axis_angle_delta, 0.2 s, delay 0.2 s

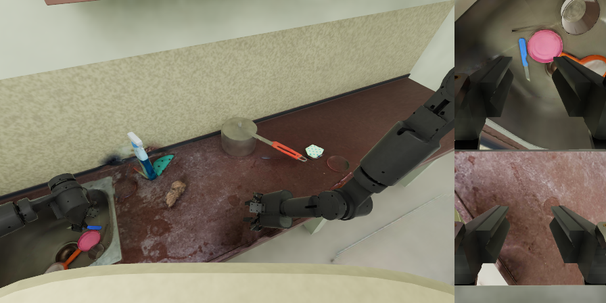R 460 -70 162, 37 40 -83, 93 -13 35, 40. L 486 546 44, 13 31 -94, -99 12 -10, 38. Base. Camera 119 2 843, 67 0 -74, 0 -100 0

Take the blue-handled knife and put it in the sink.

right position: 0.0 0.0 0.0; gripper: 4.2
left position: 0.0 -0.5 0.2; rotation: -0.70 -0.32 -0.64 0.4; gripper: 4.0
base: 0.0 0.0 0.0
